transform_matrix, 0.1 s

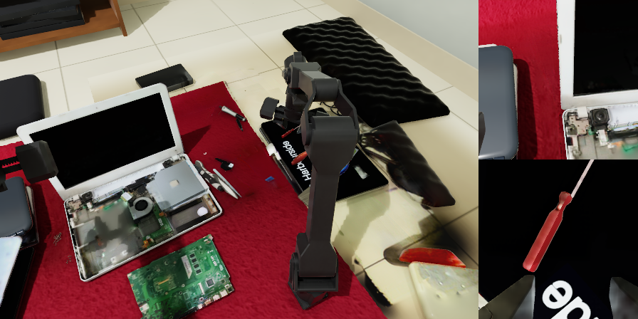R 395 -434 67, 22 -18 -96, -74 -67 -4, 34. L 354 219 284, 76 -2 -65, -4 -100 -1, 86. Camera -127 -5 707, 58 -28 -77, -44 -90 0
right matrix: 0.630 -0.745 0.219 0.395 -0.724 -0.666 -0.181 -0.434 0.280 -0.045 -0.959 0.067; gripper: 0.034
left matrix: 0.653 -0.039 0.756 0.354 -0.033 -0.999 -0.022 0.219 0.756 -0.011 -0.654 0.284; gripper: 0.086

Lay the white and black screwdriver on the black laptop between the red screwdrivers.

right matrix: 0.794 -0.522 0.311 0.434 -0.515 -0.850 -0.111 -0.420 0.322 -0.072 -0.944 0.072; gripper: 0.035
left matrix: 0.653 -0.038 0.756 0.354 -0.033 -0.999 -0.022 0.219 0.756 -0.010 -0.654 0.284
